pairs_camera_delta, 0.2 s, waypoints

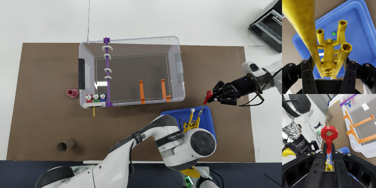R 306 24 589, -86 41 32, -8 -71 70, 12. L 258 237 696, 24 28 93, -90 -29 32, 57. Camera 891, 1 -13 -99

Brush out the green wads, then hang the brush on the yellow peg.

R: position x=-1 y=-3 z=-2 rotation rx=-0.1 ry=-0.3 rz=+0.3 grip=-12 | L: position x=+0 y=+0 z=+0 rotation rx=+0.1 ry=-0.4 rz=+0.6 grip=-41
